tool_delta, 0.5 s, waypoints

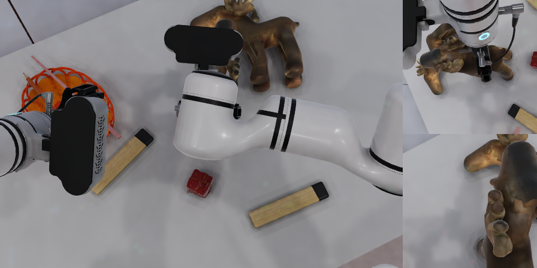R 13 905 346, 3 94 34, 100 -1 -6, 62. L -144 764 283, 29 84 47, -8 51 -86, 53. Camera 1002, 0 95 32, 100 0 0

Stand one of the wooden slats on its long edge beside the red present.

R500510441507496501501 L553543545492505481501
